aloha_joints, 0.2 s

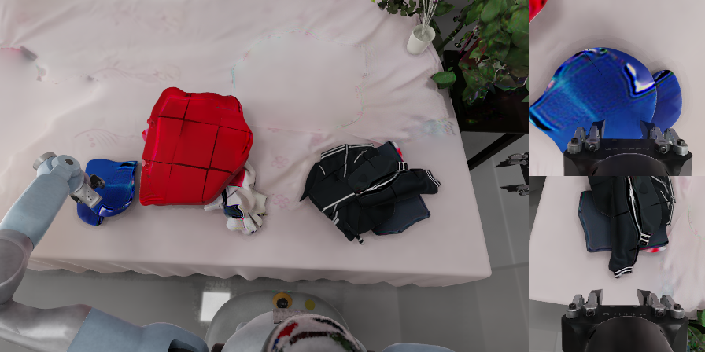R joints -59 -39 23 85 38 24 -69, 439 -507 340, 25 7 -96, 93 27 27, 49. L joints 97 32 -26 -80 6 -26 33, 441 622 55, 15 18 -97, -79 62 -1, 50. Camera 122 59 1127, 35 1 -94, 4 -100 0
[1.695, 0.566, -0.453, -1.403, 0.098, -0.459, 0.576, 0.48, -1.034, -0.686, 0.409, 1.481, 0.672, 0.424, -1.210, 0.47]

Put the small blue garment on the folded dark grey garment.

[1.719, 0.566, -0.464, -1.389, 0.100, -0.457, 0.566, 0.48, -1.034, -0.686, 0.409, 1.481, 0.672, 0.424, -1.210, 0.49]
